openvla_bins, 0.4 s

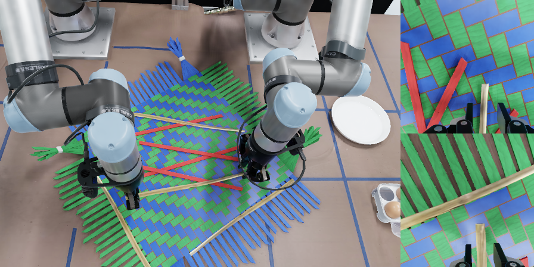R -170 151 788, -6 49 87, -22 -86 47, 27. L 121 100 835, -20 52 83, 29 84 -46, 28. Camera 802, 6 -50 -87

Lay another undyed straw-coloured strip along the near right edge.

127 134 137 128 126 125 79 127 133 137 128 129 130 79
